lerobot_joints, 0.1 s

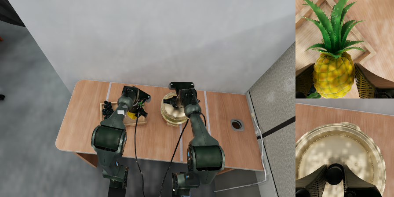R joints 7 91 -66 -2 50 3, 362 -107 135, 36 4 -93, 11 -99 0, 22. L joints -8 96 -62 0 59 20, 308 118 82, 6 -1 -100, -46 -89 -2, 56. Camera -90 25 931, 50 3 -86, 10 -99 3
{"right_j1.pos": 7.2, "right_j2.pos": 90.6, "right_j3.pos": -66.3, "right_j4.pos": -2.5, "right_j5.pos": 50.3, "right_j6.pos": 2.6, "right_grip.pos": 22, "left_j1.pos": -7.9, "left_j2.pos": 95.6, "left_j3.pos": -62.0, "left_j4.pos": 0.0, "left_j5.pos": 58.6, "left_j6.pos": 20.3, "left_grip.pos": 56}

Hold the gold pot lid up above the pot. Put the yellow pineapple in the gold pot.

{"right_j1.pos": 1.1, "right_j2.pos": 87.0, "right_j3.pos": -74.5, "right_j4.pos": -2.1, "right_j5.pos": 62.1, "right_j6.pos": 1.8, "right_grip.pos": 5, "left_j1.pos": -13.8, "left_j2.pos": 91.1, "left_j3.pos": -68.4, "left_j4.pos": 0.0, "left_j5.pos": 64.4, "left_j6.pos": 19.4, "left_grip.pos": 40}
